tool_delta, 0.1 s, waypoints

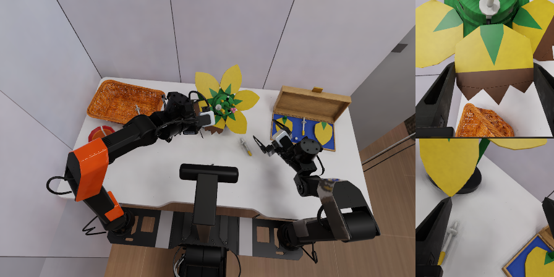R 218 729 417, -55 16 82, 76 -32 57, 88. L -17 654 439, 48 57 66, 17 68 -71, 74. Camera 889, 1 89 46, 100 -1 0

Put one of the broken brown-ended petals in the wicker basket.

R522452545501500501501 L461481443496504485486
